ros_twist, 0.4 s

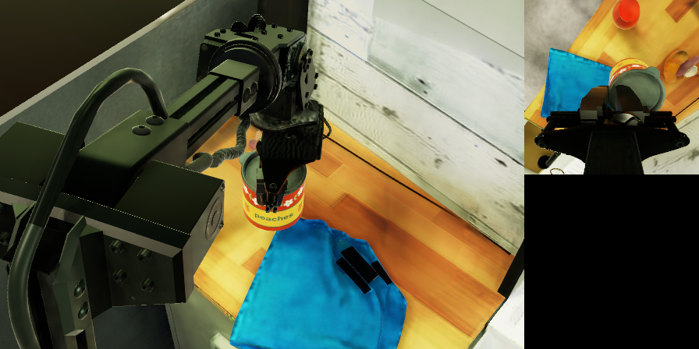R 301 106 111, -2 -1 -100, 80 60 -2, 8. Camera -17 -142 621, 49 40 -77, 63 -77 0

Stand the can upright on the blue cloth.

twist: {linear: {x: -0.047, y: -0.093, z: -0.033}, angular: {x: 0.00, y: 0.00, z: -0.01}}
gripper: {position: 0.001}
